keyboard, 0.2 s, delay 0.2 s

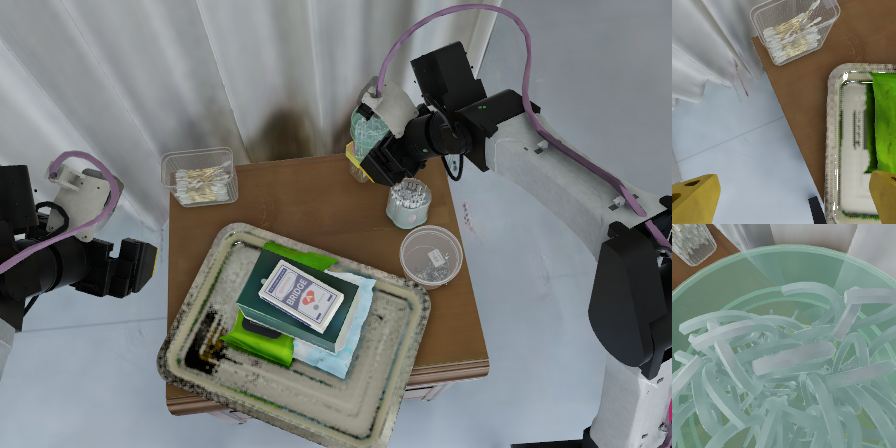R 54 720 442, -54 78 31, 56 6 82, 56. L -293 646 262, 15 85 51, 96 0 -28, 86. Camera 847, -2 91 41, 100 2 0

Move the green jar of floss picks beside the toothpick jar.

R> a16 f1 s4 e10 x5
